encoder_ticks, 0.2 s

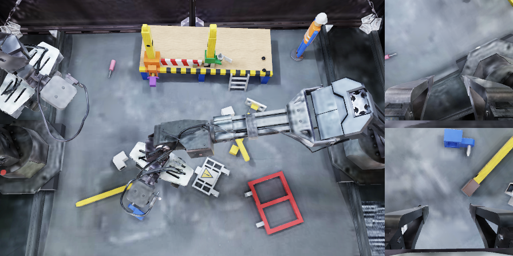R joints 2 43 -29 12 69 -61, -67 94 47, -20 12 -97, 50 87 0, 62. L joints 31 -36 37 0 89 59, 90 330 212, 0 0 -100, -88 48 0, 41. Camera -177 20 787, 31 -1 -95, -3 -100 0
2069,2536,1716,2182,2827,1354,62,2400,1637,2469,2045,3055,2721,41

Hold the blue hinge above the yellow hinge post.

2075,2551,1687,2274,2776,1338,62,2400,1637,2469,2045,3055,2721,42
